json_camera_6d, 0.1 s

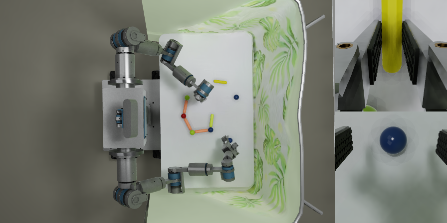R 395 190 1932, 25 -21 94, 61 80 2, 74. L 215 -115 1977, 14 -12 98, 57 82 1, 18. Camera 1991, 2 0 -100
{"right": {"position": [0.395, 0.190, 1.932], "rotation": [0.755, -0.568, -0.327, 0.606, 0.796, 0.015], "gripper": 0.074}, "left": {"position": [0.215, -0.115, 1.977], "rotation": [0.810, -0.558, -0.183, 0.569, 0.822, 0.014], "gripper": 0.018}}

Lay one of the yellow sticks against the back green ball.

{"right": {"position": [0.397, 0.191, 1.929], "rotation": [0.753, -0.569, -0.329, 0.607, 0.795, 0.014], "gripper": 0.075}, "left": {"position": [0.216, -0.116, 1.955], "rotation": [0.809, -0.559, -0.184, 0.570, 0.821, 0.015], "gripper": 0.011}}
